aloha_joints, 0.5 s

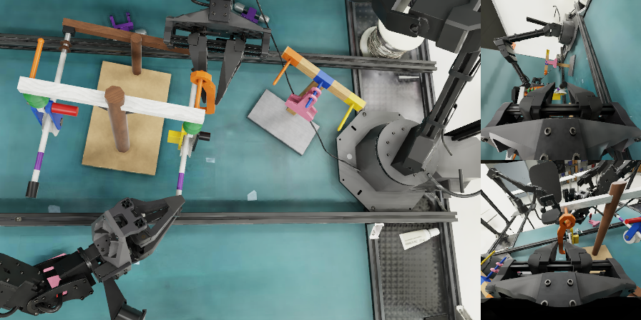R joints -36 25 6 61 108 -119, 59 -98 179, -96 9 -26, 13 98 -17, 13. L joints -32 28 18 104 65 -59, -104 -48 134, 50 -85 -16, -26 2 -96, 26. Camera -171 -3 758, 22 -22 -95, -3 -97 22
[-0.560, 0.481, 0.315, 1.817, 1.143, -1.027, 0.33, -0.634, 0.442, 0.109, 1.056, 1.880, -2.081, 0.16]

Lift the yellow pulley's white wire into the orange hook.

[-0.557, 0.498, 0.314, 1.828, 1.138, -1.033, 0.32, -0.634, 0.442, 0.110, 1.055, 1.879, -2.081, 0.31]
